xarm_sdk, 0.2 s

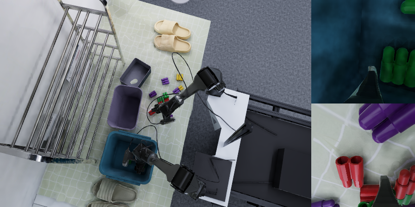R 279 -99 34, 15 -28 -95, 88 48 0, 45. L 311 257 32, -4 28 -96, 7 -96 -29, 57. Camera 239 219 1309, 6 -25 -97, -97 -26 0
right.set_servo_cartesian([279.3, -98.8, 33.8, -179.9, 18.9, 118.8])
right.set_gripper_position(383)
left.set_servo_cartesian([311.1, 256.6, 32.2, -163.4, 1.3, 4.4])
left.set_gripper_position(484)

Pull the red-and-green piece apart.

right.set_servo_cartesian([284.1, -104.8, 13.7, -179.7, 18.9, 118.4])
right.set_gripper_position(380)
left.set_servo_cartesian([310.4, 242.6, 79.6, -166.7, -3.3, 2.0])
left.set_gripper_position(486)
